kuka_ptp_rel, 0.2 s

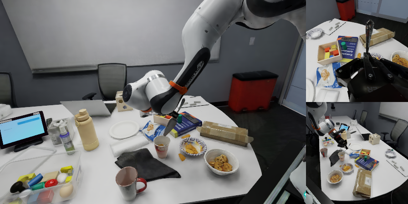R joints 11 35 24 -107 -58 96 -27, 538 123 227, 9 -79 -60, -100 -6 -7, 7. Camera 18 590 630, 77 -48 -42, -56 -83 -7

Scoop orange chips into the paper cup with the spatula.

PTP_REL {A1 -0.63, A2 -0.59, A3 -0.03, A4 -1.06, A5 0.36, A6 0.22, A7 0.61}
GRIP(0.3)
